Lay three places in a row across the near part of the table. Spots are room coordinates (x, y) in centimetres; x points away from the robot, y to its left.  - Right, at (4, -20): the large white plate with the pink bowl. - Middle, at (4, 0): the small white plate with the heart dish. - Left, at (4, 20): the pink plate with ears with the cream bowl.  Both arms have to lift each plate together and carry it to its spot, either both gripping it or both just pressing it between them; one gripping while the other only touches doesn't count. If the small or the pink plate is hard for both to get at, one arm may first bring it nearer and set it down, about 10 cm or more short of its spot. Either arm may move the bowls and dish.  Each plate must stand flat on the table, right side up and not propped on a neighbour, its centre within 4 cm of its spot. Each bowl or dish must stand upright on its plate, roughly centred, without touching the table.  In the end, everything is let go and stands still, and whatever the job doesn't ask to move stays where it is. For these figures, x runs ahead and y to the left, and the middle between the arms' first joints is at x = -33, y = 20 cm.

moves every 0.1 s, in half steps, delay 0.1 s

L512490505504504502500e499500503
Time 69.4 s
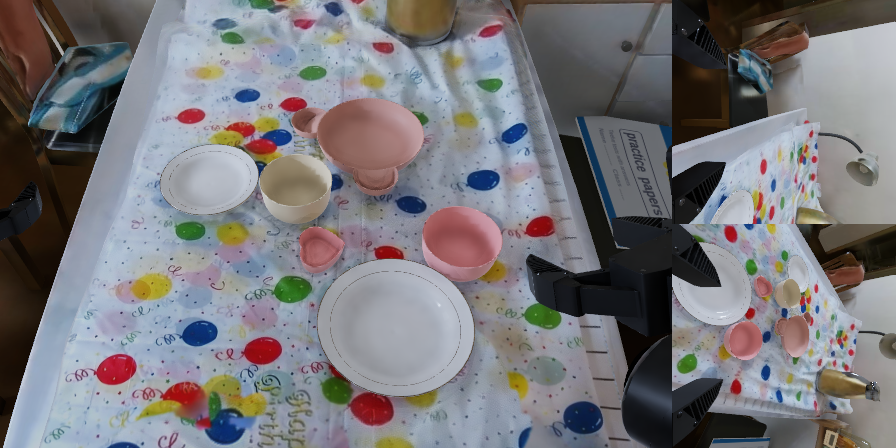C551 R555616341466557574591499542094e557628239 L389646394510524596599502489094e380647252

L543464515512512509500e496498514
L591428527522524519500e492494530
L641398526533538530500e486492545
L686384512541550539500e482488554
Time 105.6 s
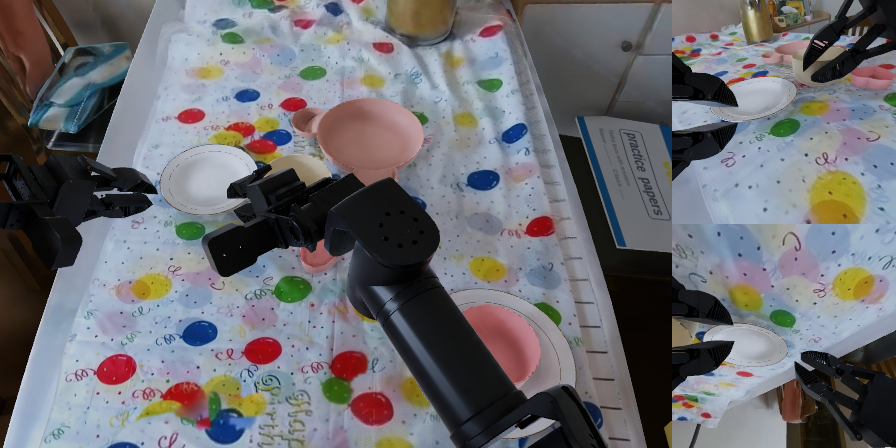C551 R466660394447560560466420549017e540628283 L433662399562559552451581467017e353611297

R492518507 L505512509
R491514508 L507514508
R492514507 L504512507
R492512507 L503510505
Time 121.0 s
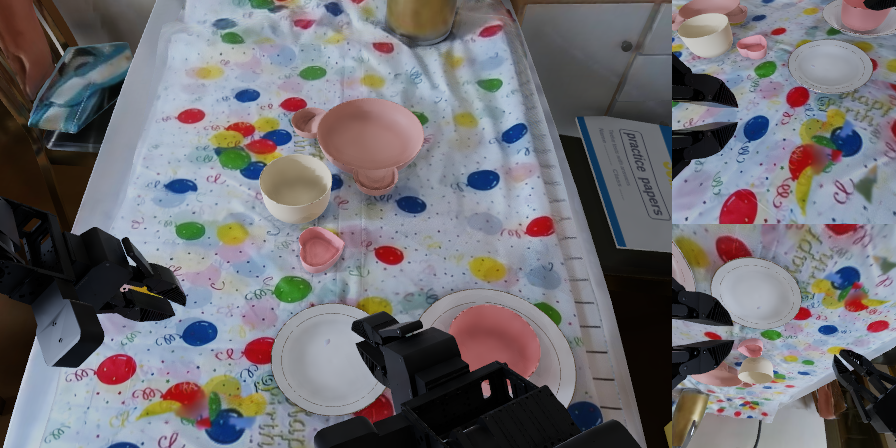C551 R509645332462560571478420556016e566603210 L441659354545587520426549454016e350619286

L359488543477488516500e486484503
L413490524485492506500e492490502
L464496514494496501500e497496502
L490502503
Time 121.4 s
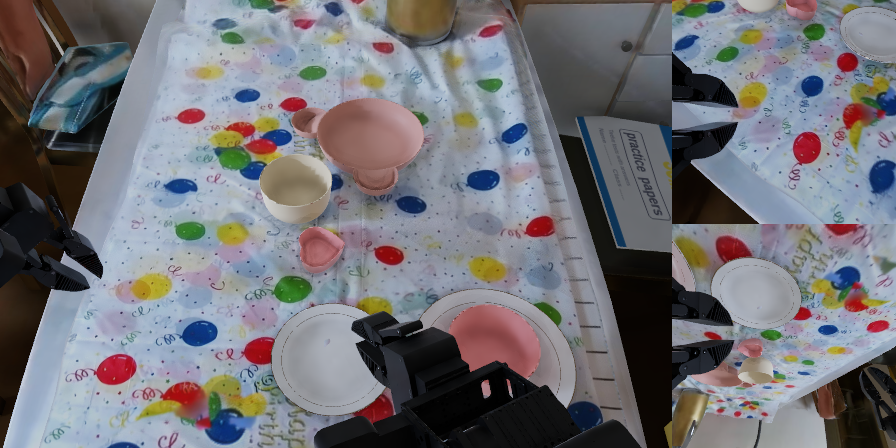C551 R509645332462560571478420556016e566603210 L422657360538592512426538445016e348617287

hold
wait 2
R502500503499502503500e498504501
R510502513498506505500e498510505
R519506526498512508500e496520514
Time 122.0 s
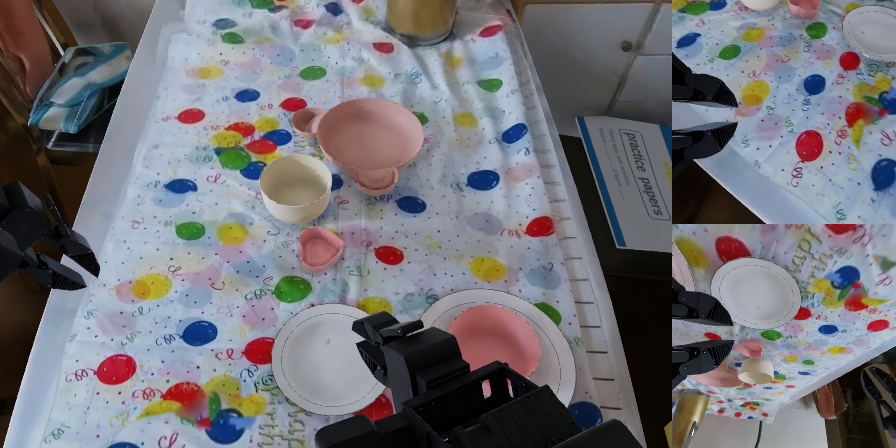C551 R510645333462560571480420557016e566604211 L422658360538592511426538445016e348617287

R527510540495518512500e494530522
R531512551491522517500e493540532
R534516559489526520500e491544542
R535520565488528523500e491546549
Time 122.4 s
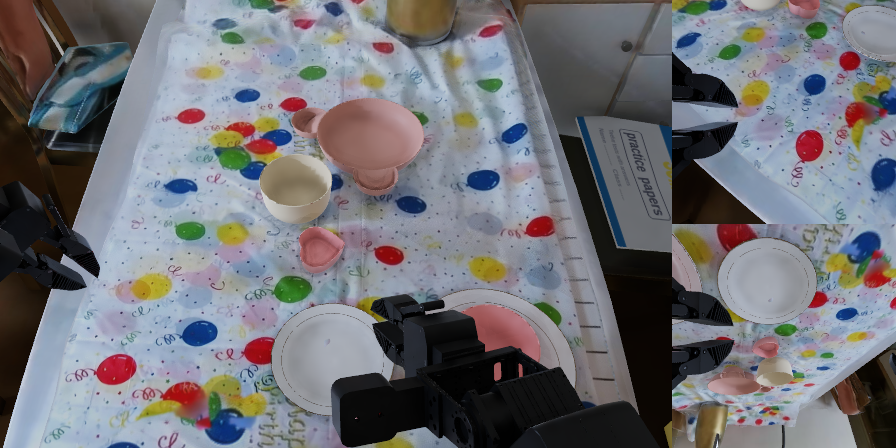C551 R516648341466561572496423563016e565610216 L422658360538592511426538445016e348617287

R530526568485528527500e490548559
R524530571482528529500e488548569
R515532572480526530500e489544578
R504532571478522531500e487538586
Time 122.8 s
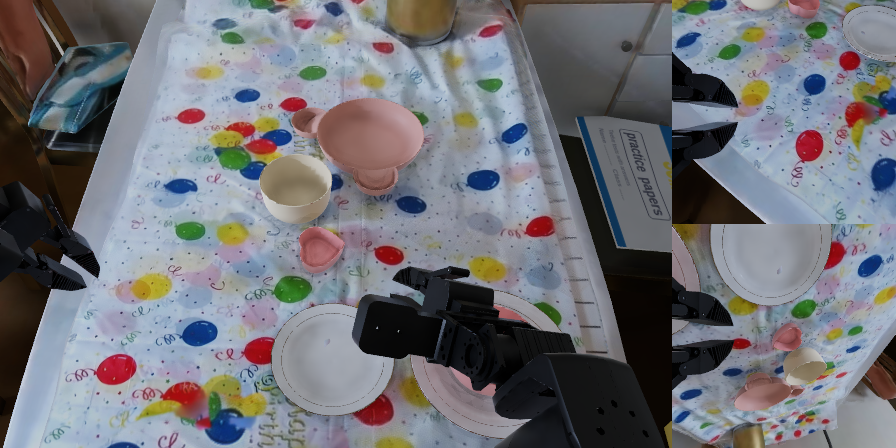C551 R522655355469564570524434571016e563619228 L422658360538592511426538445016e348617287

R493532568474520531500e486532593
R483528567470518528500e485524600
R473520561471516526500e486514602
R465512556471512526500e485504600
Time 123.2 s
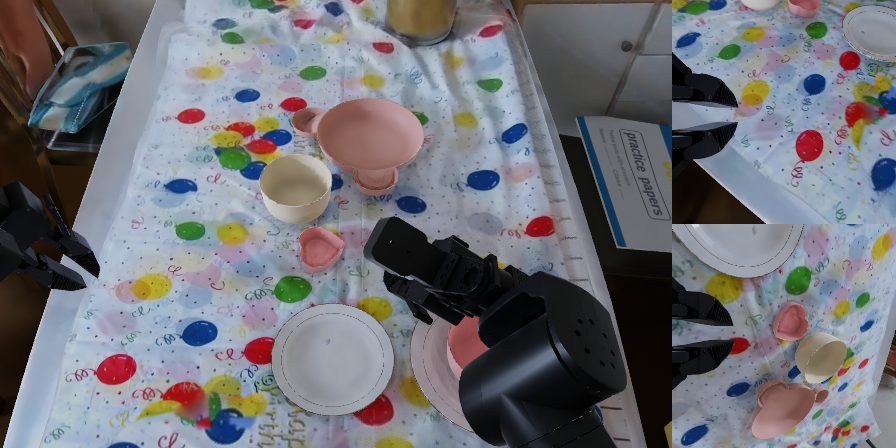C551 R520663368464572560549460577016e560624249 L422658360538592511426538445016e348617287

R461506549470508524500e486494597
R463498544471508518500e487486595
R463490537472508516500e487478590
R466484529473506513500e487474583
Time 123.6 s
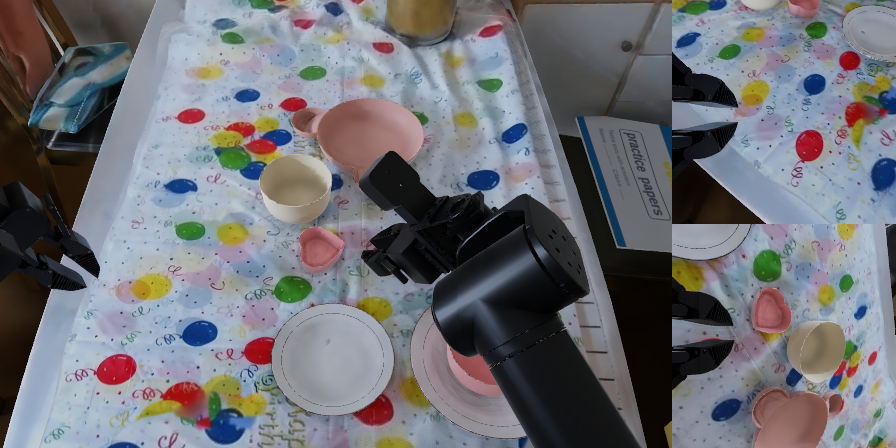C551 R512664376456578545559487580016e558622268 L422658360538592511426538445016e348617287

R470480524475504512500e489470573
R473476518478504510500e490468563
R480476514482504505500e493470552
R484478512487502505500e493474541
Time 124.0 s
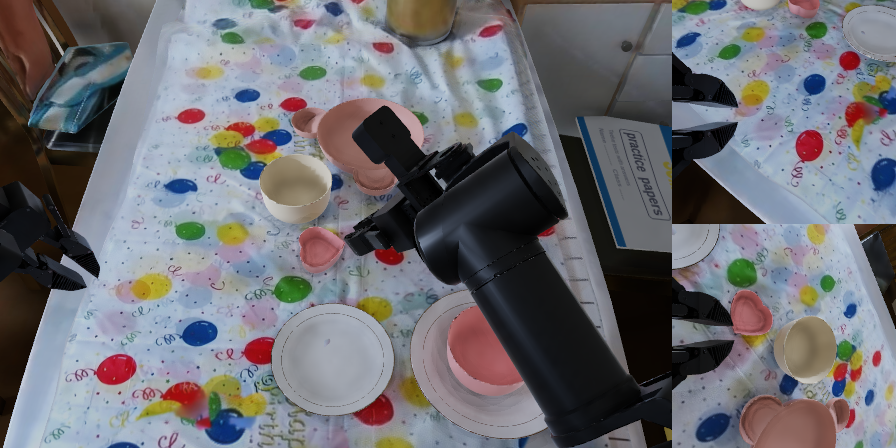C551 R508661379452581534561504579016e556617280 L422658360538592511426538445016e348617287

R488484507490502503500e493482529
R493490504494502501500e496488518
R494494501e498496508
hold
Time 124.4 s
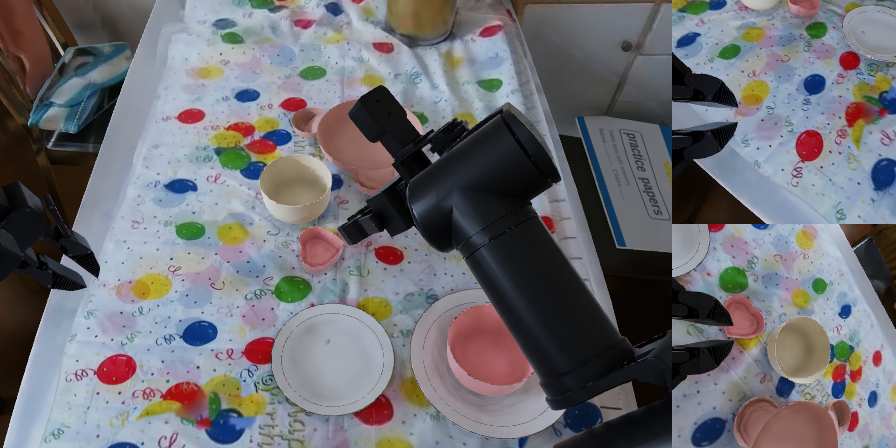C551 R506658379450582529562510578016e555614285 L422658360538592511426538445016e348617287

hold
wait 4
R495508507500502500509
R493514513500504500509
R492516514500506500507
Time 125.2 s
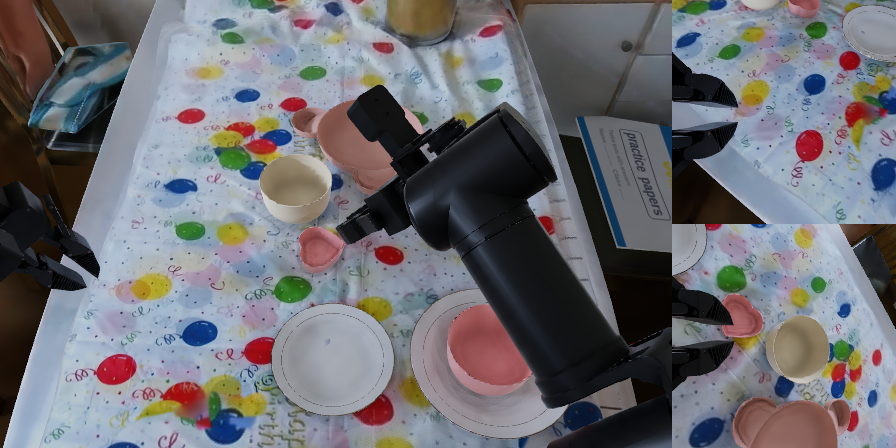C551 R505660381451582530563511577022e554614286 L422658360538592511426538445016e348617287

R493514511
R491514508500504500500
R495514507
R493512504
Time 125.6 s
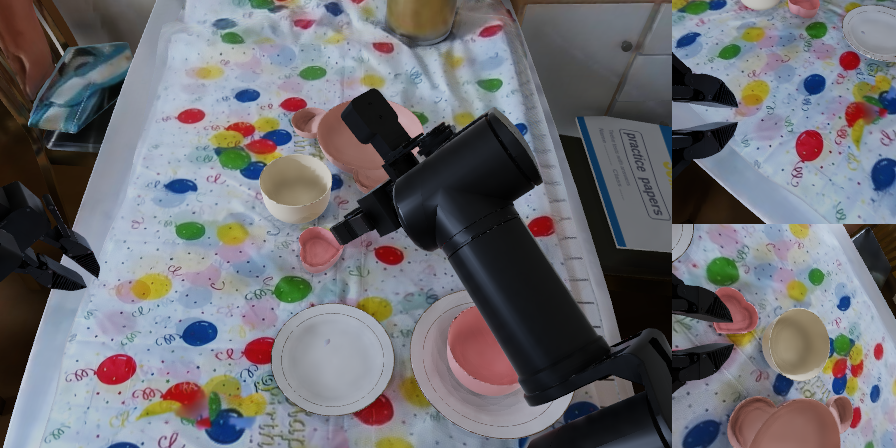C551 R504662383452582531565510575024e552616287 L422658360538592511426538445016e348617287

R496512505500502500500
R493512504
R494512501
R497510502
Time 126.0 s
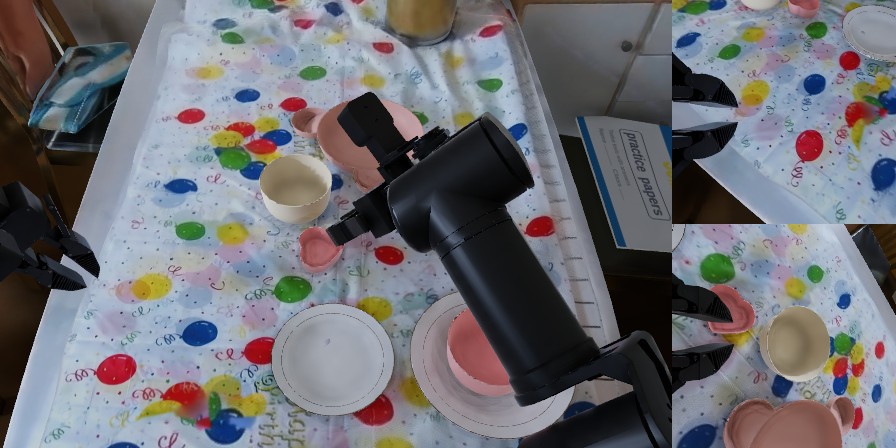C551 R502664384452582532566510574024e550617287 L422658360538592511426538445016e348617287

R497512502500502500500
R497512502
R496510500
R497508502
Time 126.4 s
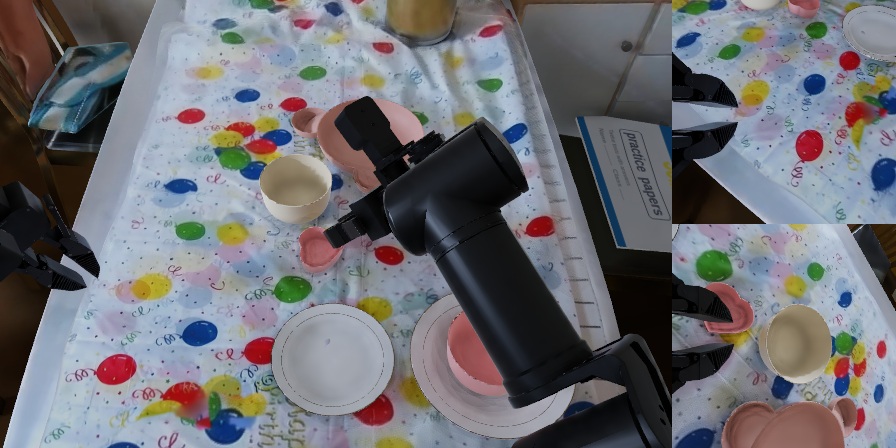C551 R502665384452582532567511574024e549618287 L422658360538592511426538445016e348617287

R495508503
R497508502500502500500
R497508502
R497508502
